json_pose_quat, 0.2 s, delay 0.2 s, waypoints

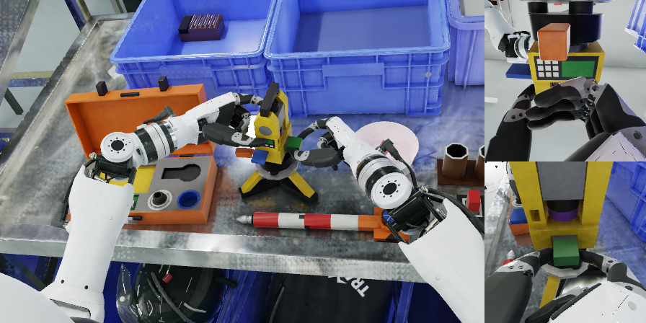R 591 -88 104, 24 90 -35, 96 -26 -1, 23, tips 14 102 190, 12 156 200, -3 112 149, -21 118 147, -39 122 154. L 601 -41 147, -22 -96 15, 97 -22 0, 66, tips 73 91 183, 65 181 187, 66 116 142, 83 113 134, 100 129 128. Camera 3 -176 721, 66 21 -72, 10 -98 -19
{"right": {"position": [0.591, -0.088, 0.104], "rotation": [0.351, -0.656, -0.495, -0.449], "gripper": 0.023, "thumb": [0.014, 0.102, 0.190], "index": [0.012, 0.156, 0.200], "middle": [-0.003, 0.112, 0.149], "ring": [-0.021, 0.118, 0.147], "little": [-0.039, 0.122, 0.154]}, "left": {"position": [0.601, -0.041, 0.147], "rotation": [0.473, 0.509, 0.406, -0.594], "gripper": 0.066, "thumb": [0.073, 0.091, 0.183], "index": [0.065, 0.181, 0.187], "middle": [0.066, 0.116, 0.142], "ring": [0.083, 0.113, 0.134], "little": [0.100, 0.129, 0.128]}}

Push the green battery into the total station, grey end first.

{"right": {"position": [0.594, -0.078, 0.104], "rotation": [0.349, -0.655, -0.497, -0.450], "gripper": 0.000}, "left": {"position": [0.601, -0.041, 0.145], "rotation": [0.471, 0.509, 0.408, -0.594], "gripper": 0.020}}
